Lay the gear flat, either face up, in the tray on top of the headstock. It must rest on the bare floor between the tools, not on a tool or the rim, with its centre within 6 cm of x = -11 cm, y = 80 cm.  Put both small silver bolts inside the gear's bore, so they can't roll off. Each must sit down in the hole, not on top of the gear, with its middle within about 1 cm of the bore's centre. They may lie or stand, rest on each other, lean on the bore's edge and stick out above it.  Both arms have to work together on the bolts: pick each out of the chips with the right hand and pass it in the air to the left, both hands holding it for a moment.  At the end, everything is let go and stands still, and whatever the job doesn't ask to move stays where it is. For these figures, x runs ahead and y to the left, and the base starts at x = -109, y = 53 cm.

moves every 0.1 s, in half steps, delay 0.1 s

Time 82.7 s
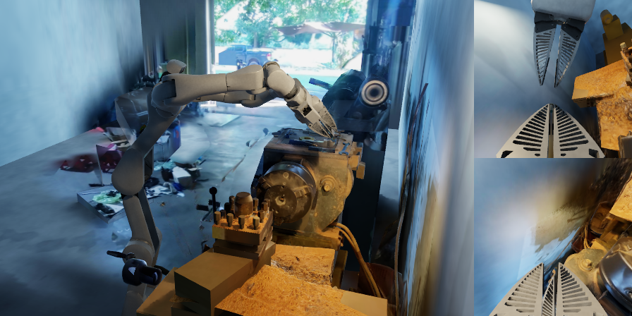C520 R592612620568566533430571503024e453579598 L597619634532534412418557492005e520601781 E500527

L571510641480472532500e489538595
L571522671481470536500e478544612
L563536696483468537500e463544621
L546548709487466537500e448538628
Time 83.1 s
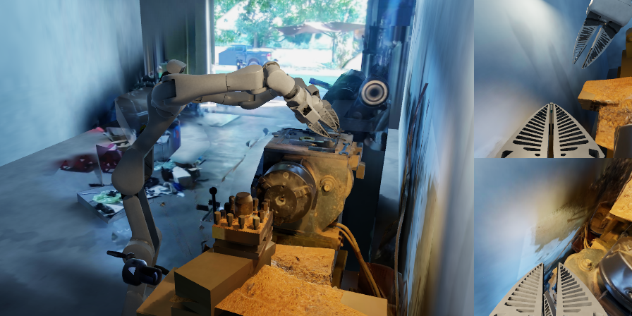C520 R592612620568566533430571503024e453579598 L609619661541529413411534470005e517607800 E500527

L524560715493466535500e434530629
L500568711496468532500e421520624
L475576700502472532500e410510613
L452580684510476529500e407496599
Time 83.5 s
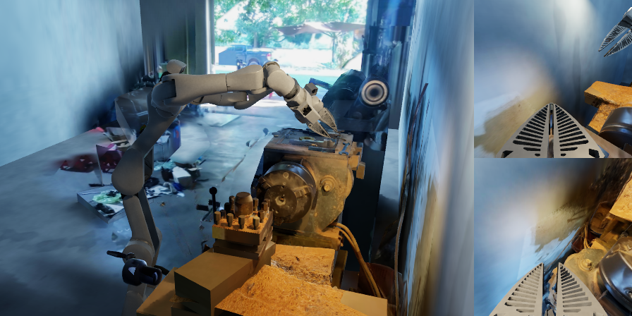C520 R592612620568566533430571503024e453579598 L610627702551533421414509449005e503612824 E500527

L434580661514480527500e406484585
L424578638518484523500e411476569
L423574616520488521500e420472554
L427566592519490517500e435472539
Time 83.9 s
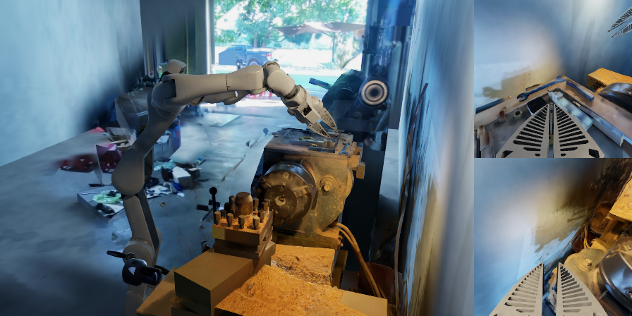C520 R592612620568566533430571503024e453579598 L596640731553548430420499440005e486610840 E500527

L443550569517492513500e452478526
L465536541511496509500e473484514
L487516519506498504500e488492505
L499506510
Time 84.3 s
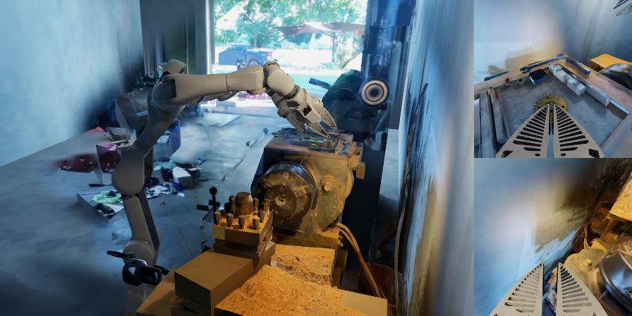C520 R592612620568566533430571503024e453579598 L586648742551558436423498436005e478606845 E500527

L500502504
L500502504
L500502504
L500504504
L500504504
L500502504
L500502504
L500502504
L500502504
L500502504
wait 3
L504502498
L506504496
L508504495
